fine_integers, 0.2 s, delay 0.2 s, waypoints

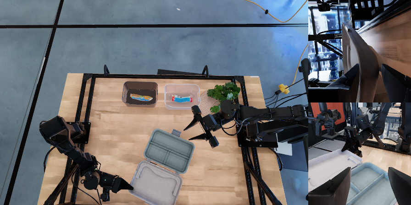R -54 -97 263, -41 89 -21, 91 42 0, 40. L -267 152 100, -27 -93 -26, 9 24 -97, 24. Camera -253 37 1066, 39 2 -92, 2 -100 -1
-5440,-9680,26270,-10016,-15600,-8138,4025,-26678,15233,10026,-3527,-23465,18040,2415

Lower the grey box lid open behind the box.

-5459,-9670,26282,-10018,-15694,-8146,4000,-26610,15126,9220,-4078,-23607,18504,1805
